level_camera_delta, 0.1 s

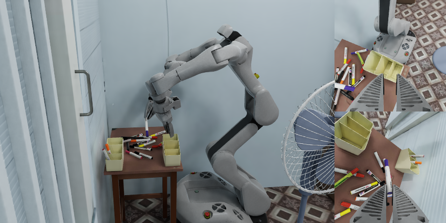R -119 657 1707, -46 83 -31, -74 -55 -39, 14. L 13 667 1494, 19 90 39, 49 25 -83, 33. Camera 870, 0 34 94, 100 0 0

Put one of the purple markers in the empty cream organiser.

R512484477510484507486 L500500500500500500501
